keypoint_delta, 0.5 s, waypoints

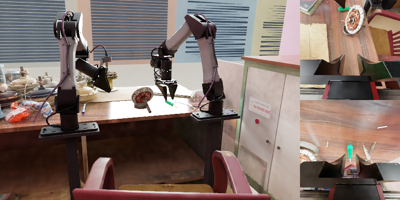R 102 338 1238, 1 100 0, 92 -1 38, 34. L -202 277 1166, 87 50 1, 8 -12 -99, 44. Camera 375, 0 27 96, 100 -1 0

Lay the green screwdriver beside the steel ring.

R497519504506499499497499496 L500500500500499496500501504
